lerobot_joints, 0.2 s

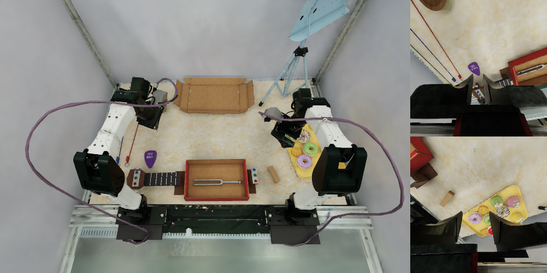R joints -2 89 73 -65 -16 -64, 295 -302 131, 15 27 -95, 89 -45 1, 68. L joints -8 90 86 -65 6 16, 330 256 188, 34 -15 -93, -42 -91 0, 24. Camera -162 0 960, 50 4 -87, 1 -100 -4
{"right_j1.pos": -2.2, "right_j2.pos": 88.6, "right_j3.pos": 72.7, "right_j4.pos": -65.0, "right_j5.pos": -15.7, "right_j6.pos": -64.5, "right_grip.pos": 75, "left_j1.pos": -8.0, "left_j2.pos": 90.1, "left_j3.pos": 86.2, "left_j4.pos": -65.0, "left_j5.pos": 6.0, "left_j6.pos": 15.5, "left_grip.pos": 26}

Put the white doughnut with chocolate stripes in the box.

{"right_j1.pos": -8.7, "right_j2.pos": 93.4, "right_j3.pos": 79.1, "right_j4.pos": -67.8, "right_j5.pos": -18.5, "right_j6.pos": -69.8, "right_grip.pos": 77, "left_j1.pos": -8.0, "left_j2.pos": 90.1, "left_j3.pos": 86.2, "left_j4.pos": -65.0, "left_j5.pos": 6.0, "left_j6.pos": 15.5, "left_grip.pos": 27}
